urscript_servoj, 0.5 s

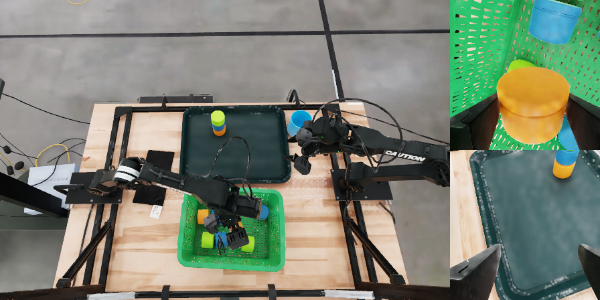R joints -18 48 40 -36 -1 0, 85 -209 191, 23 68 -69, 95 -32 -1, 61. L joints -14 130 119 -62 14 146, -171 -22 124, -30 -20 -93, 90 26 -35, 51. Camera -301 4 1036, 42 1 -91, -1 -100 -1
servoj([-0.3123, 0.8375, 0.6978, -0.6249, -0.0107, 0.0049]) # right
rq_move(58) # right
servoj([-0.2493, 2.2711, 2.0758, -1.0836, 0.2433, 2.5499]) # left
rq_move(92) # left

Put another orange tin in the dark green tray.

rq_move(56) # right
servoj([-0.2396, 2.1974, 2.0184, -1.0423, 0.2317, 2.3153]) # left
rq_move(132) # left
